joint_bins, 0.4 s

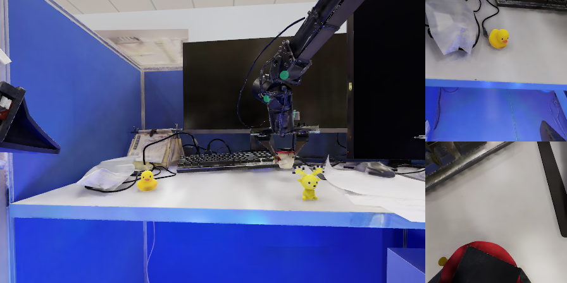R joints 17 127 102 -38 25 38, 525 -214 75, 51 -28 -81, -45 -89 3, 50. L joints -31 2 4 -26 -13 -19, 205 229 105, 86 -27 -43, -19 -96 22, 88. Camera -39 -3 129, 100 -1 -4, -1 -100 0

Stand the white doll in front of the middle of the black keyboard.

127 118 112 152 97 75 25 128 128 128 128 128 128 255
